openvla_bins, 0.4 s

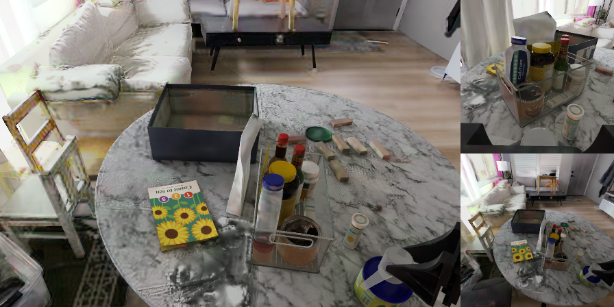R 289 188 530, -71 -27 64, 69 -45 57, 41. Camera 585, 3 -78 -62

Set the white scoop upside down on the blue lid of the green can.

129 140 135 122 130 124 105
